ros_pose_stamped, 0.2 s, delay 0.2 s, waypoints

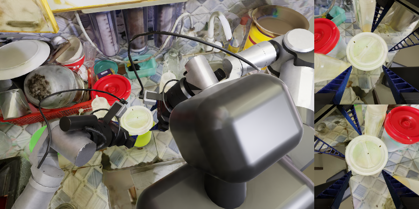R 354 -41 163, 33 51 -79, 85 -53 1, 88. L 363 60 161, 27 -63 -73, -92 -39 0, 89. Camera 1 148 824, 49 -30 -82, -52 -86 0
right_pose: {position: {x: 0.3541, y: -0.0408, z: 0.1632}, orientation: {x: -0.828, y: -0.460, z: -0.283, w: 0.153}}
right_gripper: {position: 0.0877}
left_pose: {position: {x: 0.3633, y: 0.0597, z: 0.1612}, orientation: {x: 0.776, y: -0.512, z: 0.306, w: 0.203}}
left_gripper: {position: 0.0885}

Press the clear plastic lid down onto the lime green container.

right_pose: {position: {x: 0.3528, y: -0.0353, z: 0.1592}, orientation: {x: -0.824, y: -0.462, z: -0.286, w: 0.161}}
right_gripper: {position: 0.0859}
left_pose: {position: {x: 0.3619, y: 0.0535, z: 0.1572}, orientation: {x: 0.772, y: -0.514, z: 0.309, w: 0.210}}
left_gripper: {position: 0.0864}
